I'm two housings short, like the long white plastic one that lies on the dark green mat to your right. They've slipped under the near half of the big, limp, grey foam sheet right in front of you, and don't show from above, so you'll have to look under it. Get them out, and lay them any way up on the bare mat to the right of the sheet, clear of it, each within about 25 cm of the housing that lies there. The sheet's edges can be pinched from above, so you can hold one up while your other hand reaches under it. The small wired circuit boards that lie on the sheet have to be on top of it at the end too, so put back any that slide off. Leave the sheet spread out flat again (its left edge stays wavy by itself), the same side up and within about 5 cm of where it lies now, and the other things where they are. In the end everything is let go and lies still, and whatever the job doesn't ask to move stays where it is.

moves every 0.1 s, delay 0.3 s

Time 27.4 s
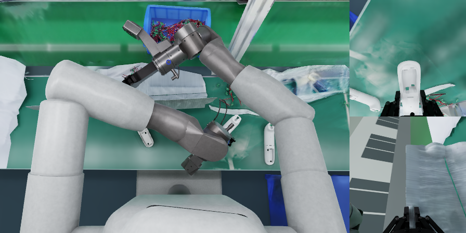C578 R451654297418512444498597523009e562634279 L541702280530592524432503573034e449605284

L515508503500508500490
L510506503501506500490e503516499
L505508502501504500490e498521499
L503509500
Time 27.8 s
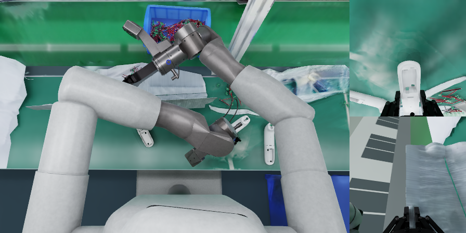C578 R451654297418512444498597523009e562634279 L547705282534592522442501582034e452610283

L502508501499501500490
L502507501
L501508501500502501490e496520498
L501508500e495524497
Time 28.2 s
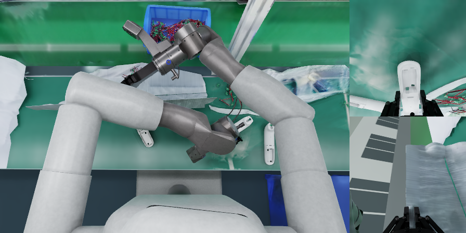C578 R451654297418512444498597523009e562634279 L549708282535591521447501585034e452616283

L502507500499500500490
L501503501
hold
hold
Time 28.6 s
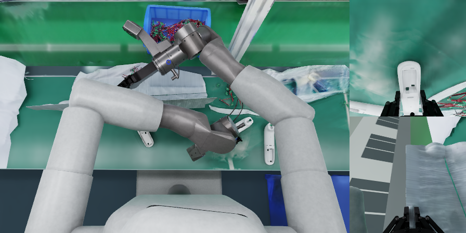C578 R451654297418512444498597523009e562634279 L550710283535591521449500586034e452621282

hold
L500501500500500500531
L500501500500500500531
L500500500500500500526
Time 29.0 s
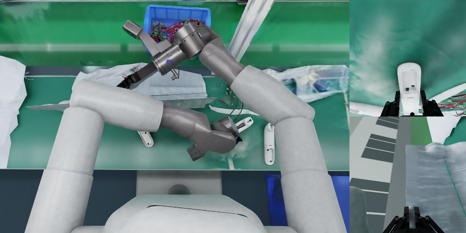C578 R451654297418512444498597523009e562634279 L550711283535591520449500586034e452622282

L500500500500500500508
hold
hold
hold
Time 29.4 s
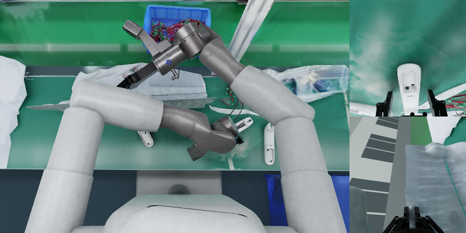C578 R451654297418512444498597523009e562634279 L550711283535591521449500586063e452622282

L498491499499498500500
L496481498499496500500
L488479498498489500500
L481485496496484500500e480512500
L474491496496482500500e476515499
L471494495495482500500
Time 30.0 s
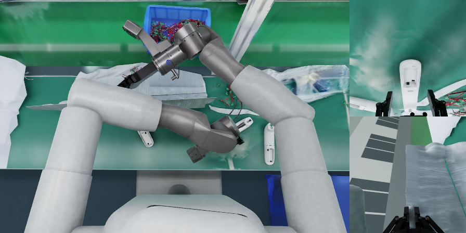C578 R451654297418512444498597523009e562634279 L548707282533592521445501583063e450621282

L467495498495482501500
L466496500496482501500
L464497500497482502500e479488502
L463497500496482502500e480482502
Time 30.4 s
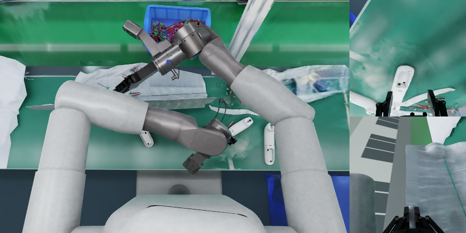C578 R451654297418512444498597523009e562634279 L538703281527594523425505566063e442624282

L475497504499489502500
L475499504500490502500
L468499503499486502500e483483500
L473500502498489501500e487477501
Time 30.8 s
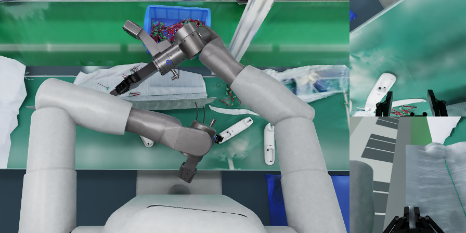C578 R451654297418512444498597523009e562634279 L524702280519595523411507545063e433621282

L473498505500489501500
L466498505499486502500
L471499503499489502500e486483498
L472499504499488502500e488478499
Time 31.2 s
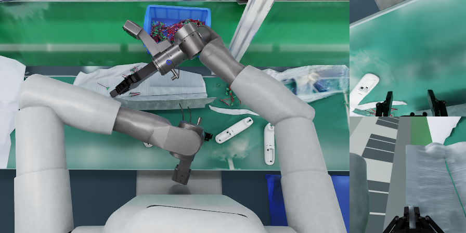C578 R451654297418512444498597523009e562634279 L514702281514596524405506529063e428615282

L466498506500486503500
L470498505500488502500
L469499503500488501500e484483495
L465499503500486502500e483478494
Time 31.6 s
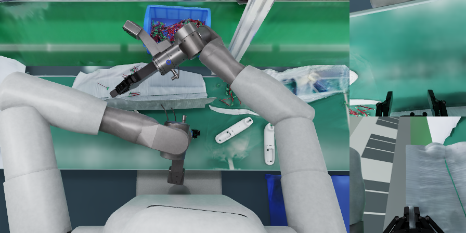C578 R451654297418512444498597523009e562634279 L504702281508597524401505514063e422611281

L468498506501489502500
L469499505501488502500
L465500504501486502500e482484491
L469500502500488501500e487480492
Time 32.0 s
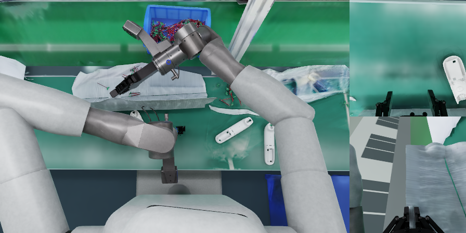C578 R451654297418512444498597523009e562634279 L490702282500597525400502493063e415604278

L473499504501490501500
L475499504501490501500
L478500502501491501500
L482500501501492501500e496487496
